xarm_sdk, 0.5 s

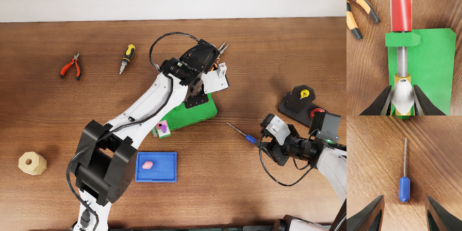R 274 -231 59, 42 51 -75, 77 -64 0, 43. L 409 -34 117, 32 -18 -93, -92 -29 -26, 21. Camera 39 34 883, 36 0 -93, -2 -100 -1
right.set_servo_cartesian([273.6, -231.4, 58.6, -179.8, -41.4, 49.9])
right.set_gripper_position(389)
left.set_servo_cartesian([409.0, -33.6, 117.3, -164.3, -14.8, -76.9])
left.set_gripper_position(189)

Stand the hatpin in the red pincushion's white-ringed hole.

right.set_servo_cartesian([278.6, -222.9, 30.2, -180.2, -48.7, 49.3])
right.set_gripper_position(392)
left.set_servo_cartesian([408.8, -33.5, 117.2, -164.4, -14.8, -76.9])
left.set_gripper_position(67)
